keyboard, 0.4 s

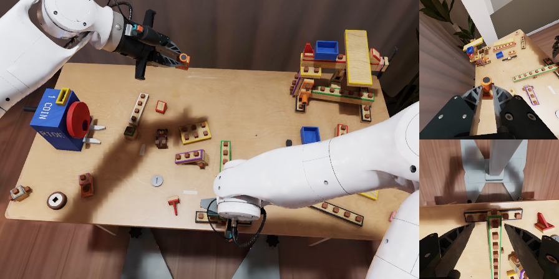R 51 755 175, -3 100 6, -99 -3 11, 58. L -72 496 479, 74 64 19, -16 44 -88, 14. Camera 829, 0 88 47, 100 0 0

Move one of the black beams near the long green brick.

R> d41 f4 w4 k4 e14 j7 z2 L> x14
